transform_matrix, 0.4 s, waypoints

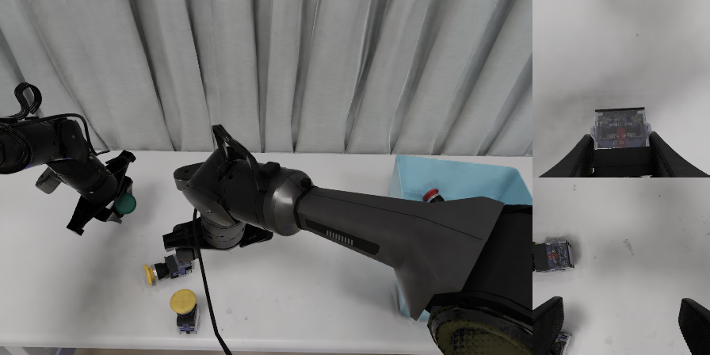R 363 49 106, 39 9 -92, 28 -96 2, 85. L 479 254 62, 31 -10 -95, 85 -41 32, 36. Camera 4 -11 556, 75 -1 -66, -1 -100 1
right matrix: 0.878 0.281 0.386 0.363 0.268 -0.959 0.090 0.049 0.396 0.024 -0.918 0.106; gripper: 0.085
left matrix: 0.418 0.854 0.311 0.479 0.907 -0.409 -0.096 0.254 0.046 0.322 -0.946 0.062; gripper: 0.036

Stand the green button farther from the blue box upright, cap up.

right matrix: 0.844 0.343 0.413 0.361 0.317 -0.939 0.133 0.078 0.433 0.019 -0.901 0.098; gripper: 0.095
left matrix: 0.161 0.941 0.299 0.493 0.956 -0.074 -0.283 0.273 -0.244 0.332 -0.911 0.062; gripper: 0.000
